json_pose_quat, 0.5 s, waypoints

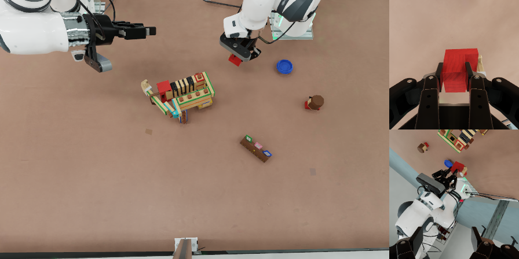R 375 -101 438, -40 80 -45, -62 -59 -51, 71. L 282 220 169, -6 0 -100, -63 -78 4, 32. Camera 885 16 1050, -32 2 -95, 1 100 2
{"right": {"position": [0.375, -0.101, 0.438], "rotation": [0.399, -0.824, 0.210, 0.344], "gripper": 0.071}, "left": {"position": [0.282, 0.220, 0.169], "rotation": [0.010, 0.942, -0.334, -0.031], "gripper": 0.032}}

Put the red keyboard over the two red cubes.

{"right": {"position": [0.355, -0.057, 0.414], "rotation": [0.400, -0.820, 0.215, 0.348], "gripper": 0.070}, "left": {"position": [0.291, 0.137, 0.293], "rotation": [-0.011, 0.885, -0.402, 0.234], "gripper": 0.000}}
